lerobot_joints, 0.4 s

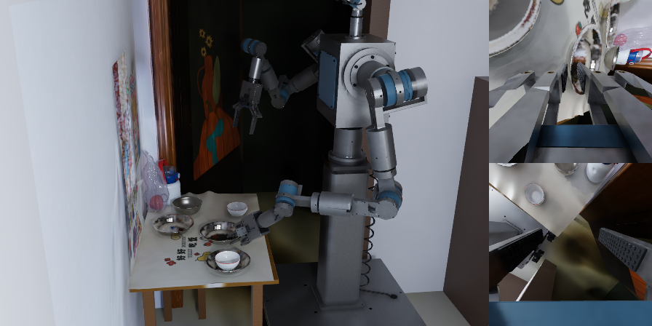R joints 135 -50 -94 -117 61 137 -6, 343 -398 289, 21 4 -98, 61 -79 10, 93. L joints -77 -90 117 -98 -31 45 -41, 430 73 25, 39 -68 -62, 31 -54 78, 18. Camera 569 1776 941, -10 -93 -34, -99 11 0
{"right_j1.pos": 135.1, "right_j2.pos": -50.5, "right_j3.pos": -93.9, "right_j4.pos": -117.1, "right_j5.pos": 61.3, "right_j6.pos": 137.3, "right_j7.pos": -5.9, "right_grip.pos": 99, "left_j1.pos": -77.1, "left_j2.pos": -89.6, "left_j3.pos": 117.5, "left_j4.pos": -97.6, "left_j5.pos": -30.7, "left_j6.pos": 45.4, "left_j7.pos": -40.9, "left_grip.pos": 19}

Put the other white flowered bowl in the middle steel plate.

{"right_j1.pos": 134.2, "right_j2.pos": -51.5, "right_j3.pos": -100.4, "right_j4.pos": -118.2, "right_j5.pos": 61.0, "right_j6.pos": 132.2, "right_j7.pos": -14.4, "right_grip.pos": 79, "left_j1.pos": -76.0, "left_j2.pos": -87.7, "left_j3.pos": 116.8, "left_j4.pos": -101.9, "left_j5.pos": -31.3, "left_j6.pos": 48.0, "left_j7.pos": -42.1, "left_grip.pos": 20}
